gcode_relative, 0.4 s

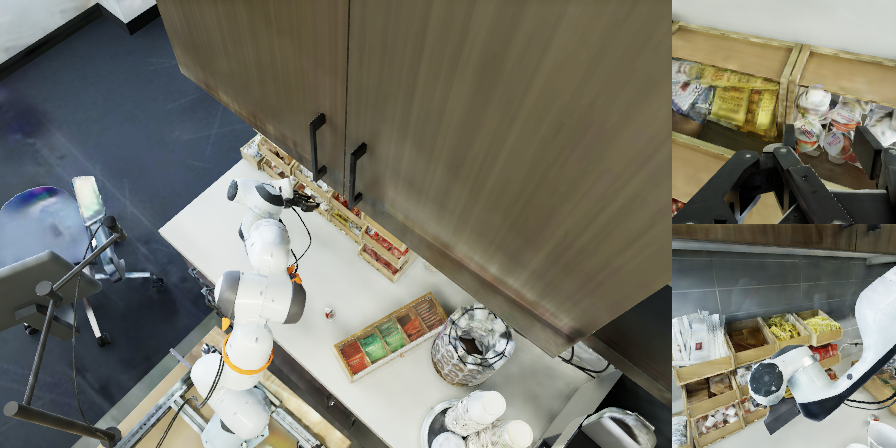R 642 276 111, 64 -34 -69, 15 94 -32, 48. Camera -15 -375 1722, 35 29 -89, 64 -77 0

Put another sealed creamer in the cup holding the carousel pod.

G91 G1 X12.1 Y-5.3 Z-16.6 A-0.1 B-2.1 C0.6 S30.8
